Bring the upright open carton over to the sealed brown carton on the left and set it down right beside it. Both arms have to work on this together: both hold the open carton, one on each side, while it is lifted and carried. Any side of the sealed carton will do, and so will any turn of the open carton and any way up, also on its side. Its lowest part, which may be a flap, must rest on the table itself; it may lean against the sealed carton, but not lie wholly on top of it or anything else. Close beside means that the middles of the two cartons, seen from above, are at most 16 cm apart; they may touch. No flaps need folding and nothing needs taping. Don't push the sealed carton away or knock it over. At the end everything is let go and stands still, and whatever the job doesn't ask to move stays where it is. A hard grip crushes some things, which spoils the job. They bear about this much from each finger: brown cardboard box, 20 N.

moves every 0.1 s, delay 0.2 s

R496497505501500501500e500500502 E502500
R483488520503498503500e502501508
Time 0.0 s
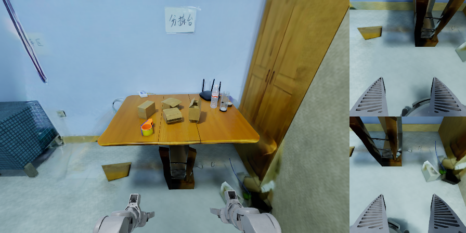C531 R567716348501586552600499501119e557612228 L457718344502587549600498500119e443612228 E500530

R466474541507496505500e504502516
R452459559510494507500e506502524
R440445570513492509500e509502531
R430432575514491510500e511501537
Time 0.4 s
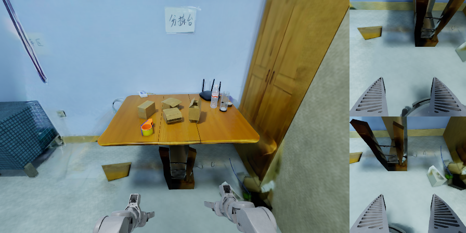C531 R553708361491581557600506506119e559612234 L457718344502587549600498500119e443612228 E500530

R424422573514489511500e512499542
R422413568515488511500e514496546
R422409558514488510500e516493548
R425411546512487509500e517489551
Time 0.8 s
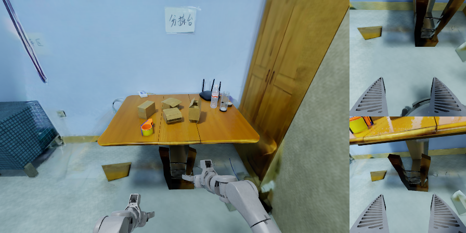C531 R519678387468566568595521524119e563612249 L457718344502587549600498500119e443612227 E500530

R432414536510487508500e518485551
R440421526508488507500e518482550
R450429518506490506500e519479547
R461439512504491504500e519477544
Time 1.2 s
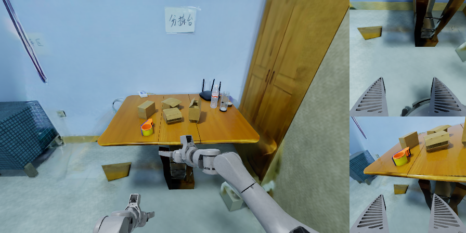C531 R487646398446552566584530545119e569607267 L457718344502587549600498500119e443612227 E500530

R471449509503492502500e519475541
R480458507502494501500e518474536
R488466507501496500500e516475531
R494474507500497499500e514477526
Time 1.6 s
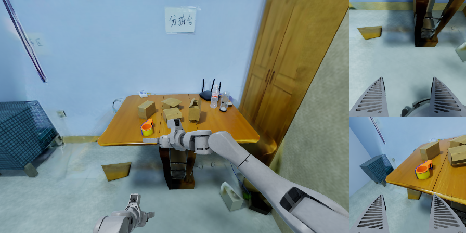C531 R472628398436548560576534555119e575599281 L457718344502587549600498500119e443612227 E500530

R498480506499498499500e511480521
R501485506e509485515
R502490505e506491508
R502495504e503496504
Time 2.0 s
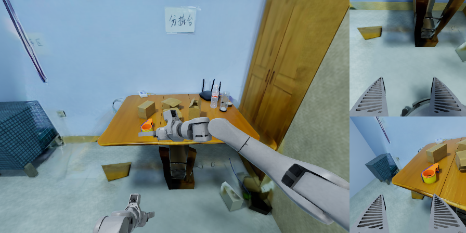C531 R468619398433549556574535558119e580591291 L457718344502587549600498500119e443612227 E500530

R501498502
hold
hold
hold
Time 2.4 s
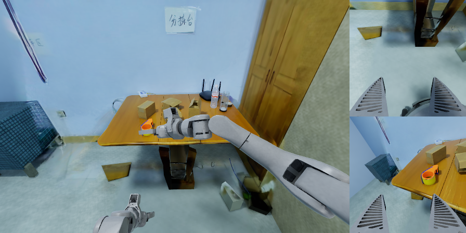C531 R469618399433549556574534558119e582590292 L457718344502587549600498500119e443612227 E500530

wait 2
L497498501e498500499
L489493505502498499500e494499497
L477484511505495498500e488497493
L465474517508493498500e483495489
L455464522510491498500e478493487
L449454525512491497500e474491486
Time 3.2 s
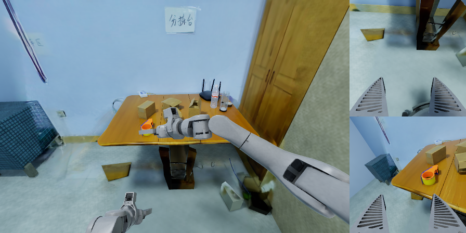C531 R469618400434549556574534558119e582589292 L449712348501584554600495506119e438611225 E500530

L445442527514491497500e471489484
L446431528515491498500e470486484
L449422528516493498500e469484484
L455415526517494497500e469482485
